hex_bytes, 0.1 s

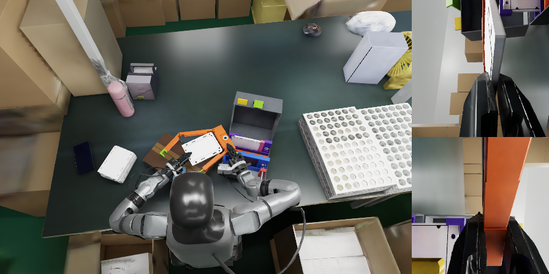R 72 953 467, -42 0 91, 0 -100 0, 14. L -89 951 430, 74 1 68, -2 100 0, 6. Camera 1120, -2 88 47, 100 2 0

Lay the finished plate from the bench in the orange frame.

800800800800800800FFF8067FE821800800800FFF
